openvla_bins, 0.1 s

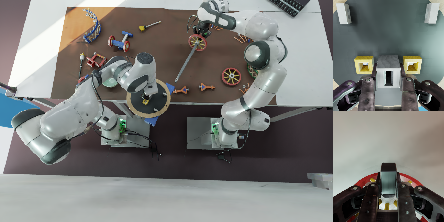R 235 -513 1229, -8 47 88, 90 42 -14, 23. L -107 -97 1025, -5 35 94, -45 83 -33, 33. Camera 1142, 0 -25 -97

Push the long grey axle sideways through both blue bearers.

128 128 128 128 128 128 0 128 128 128 128 128 128 0
